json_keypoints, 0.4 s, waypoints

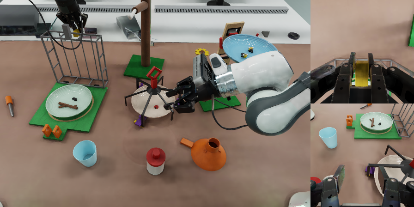R 312 -64 219, 14 80 -58, 99 -16 1, 52. L 715 320 239, 20 -3 -98, -16 -99 -1, 21. Camera -134 6 728, 65 -4 -76, -2 -100 3
{"right": {"points": [295.2, -160.5, 288.2, 275.9, -58.2, 218.4, 347.3, -69.9, 219.1]}, "left": {"points": [690.6, 323.3, 356.1, 711.9, 300.2, 238.5, 718.2, 340.2, 238.8]}}

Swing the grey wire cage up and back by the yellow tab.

{"right": {"points": [295.2, -160.4, 288.3, 276.0, -58.0, 218.6, 347.3, -69.8, 219.1]}, "left": {"points": [692.3, 321.5, 352.6, 713.7, 308.1, 234.9, 716.9, 328.2, 235.0]}}
